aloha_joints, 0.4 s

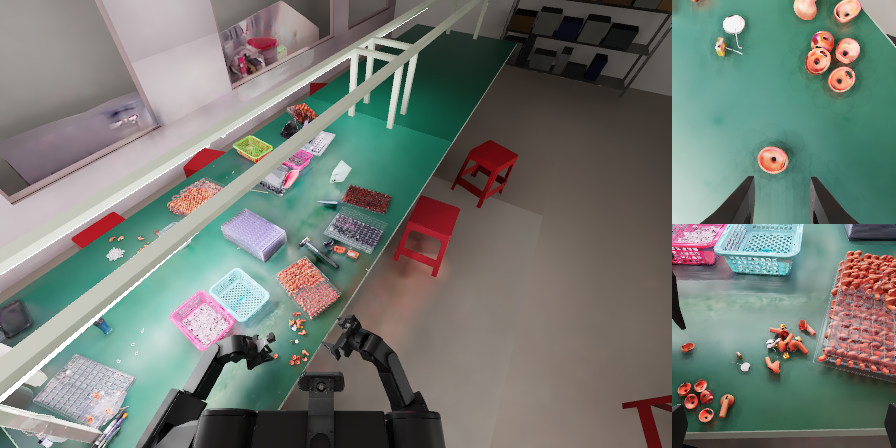R joints -6 15 18 -117 -35 28 56, 352 -21 161, 48 77 -42, 85 -53 -1, 99. L joints 4 -42 -16 100 51 -51 -64, 308 212 41, 13 -55 -82, -94 -34 8, 27. Camera -76 -22 1215, 66 -1 -75, 1 -100 1
[0.076, -0.731, -0.278, 1.752, 0.890, -0.887, -1.117, 0.27, -0.104, 0.268, 0.319, -2.045, -0.606, 0.484, 0.981, 0.99]

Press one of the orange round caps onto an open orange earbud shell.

[0.092, -0.719, -0.284, 1.732, 0.873, -0.894, -1.112, 0.28, -0.104, 0.268, 0.319, -2.045, -0.606, 0.484, 0.981, 0.99]
